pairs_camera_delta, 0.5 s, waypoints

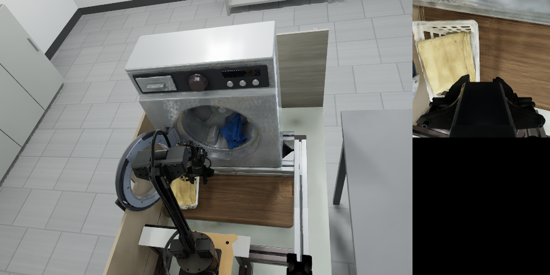R -24 135 984, 4 60 80, 100 1 -6, 31. Camera 927, -24 -60 -77

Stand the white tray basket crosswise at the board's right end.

position x=-4 y=+25 z=+39 rotation rx=-0.5 ry=-1.8 rz=-0.7 grip=-1
